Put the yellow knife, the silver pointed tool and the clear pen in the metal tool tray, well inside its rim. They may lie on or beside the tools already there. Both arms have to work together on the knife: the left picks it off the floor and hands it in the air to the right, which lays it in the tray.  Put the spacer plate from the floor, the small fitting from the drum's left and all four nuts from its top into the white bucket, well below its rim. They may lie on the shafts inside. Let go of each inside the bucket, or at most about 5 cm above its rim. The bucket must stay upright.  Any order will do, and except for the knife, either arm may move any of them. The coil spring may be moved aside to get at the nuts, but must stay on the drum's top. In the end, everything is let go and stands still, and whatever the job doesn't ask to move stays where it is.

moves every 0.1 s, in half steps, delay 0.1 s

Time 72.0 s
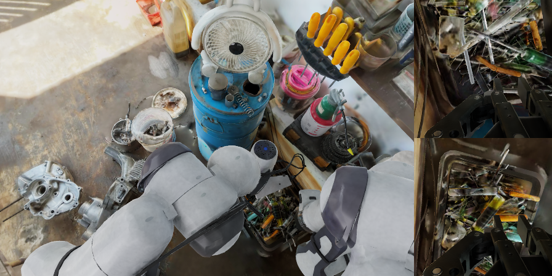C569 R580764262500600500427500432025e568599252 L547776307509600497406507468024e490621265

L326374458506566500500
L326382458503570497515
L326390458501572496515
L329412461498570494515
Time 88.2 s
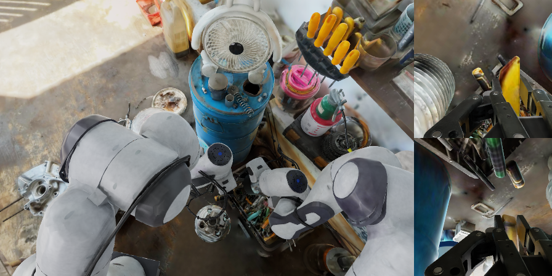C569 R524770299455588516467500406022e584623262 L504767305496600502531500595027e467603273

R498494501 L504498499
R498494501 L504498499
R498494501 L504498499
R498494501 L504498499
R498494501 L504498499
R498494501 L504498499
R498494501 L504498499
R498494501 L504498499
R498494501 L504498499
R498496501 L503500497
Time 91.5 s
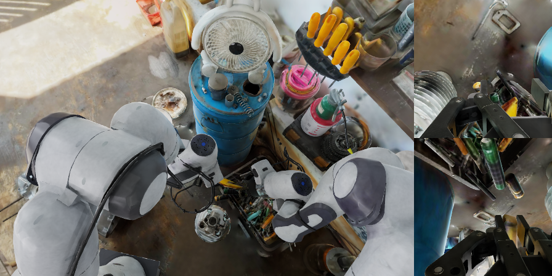C569 R533773297459590517460499408021e582622263 L491760310497600501530500595056e457597273

R616554483493536471490e438504523 L480460496
R615564485489530472490e473516515 L494472494
R592576493487526481490 L501480496
R578590493489524487490 L501484497
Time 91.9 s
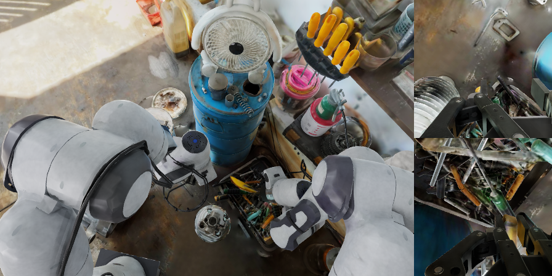C569 R548780294473595518447501415021e575623265 L488757310497600501530500595056e453594272

R551598500494518494490 L502484499
R530602507499512496490 L500484500
R513592513501508497490 L500484500
R508578516504504499490 L498486501
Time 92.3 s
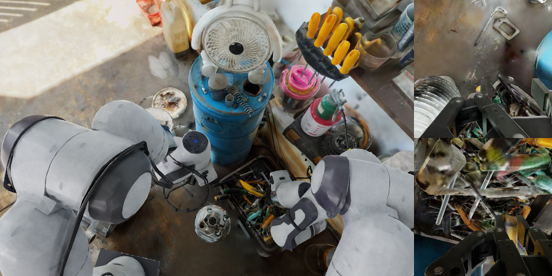C569 R556790291478597514440499420021e577629267 L488756310497600501531500595056e453594271

R504554520e500556513 L498490501
R504536520506502498490 L497496499
R502522520506504498490
R502514518506504498490
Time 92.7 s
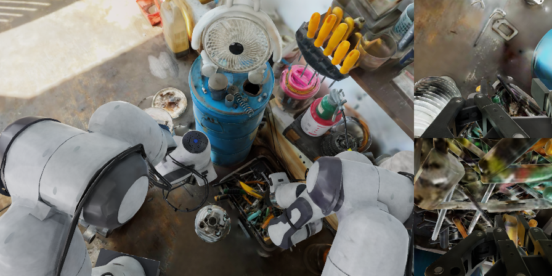C569 R556796291479597514440499420021e578635269 L488754310496600501532500595056e452592270

R502514518504504499519 L503504501
R501514516504504499519 L503504501
R500514513504502499519 L503504501
R498514507502502499512 L503504501
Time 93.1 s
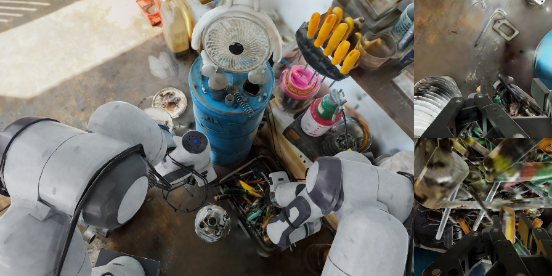C569 R557797293479597516439500421039e578636269 L488754310496600501532500595056e452592270

R499512503 L503504501
R498508501 L503504501
L503504501
L503504501
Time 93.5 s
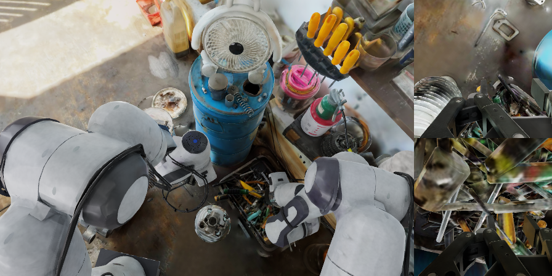C569 R557798293479596516439500421040e577638269 L488754310496600501532500595056e452592270

L503504501
R502496499 L503504501
R504496499 L503504501
R504496499 L503504501
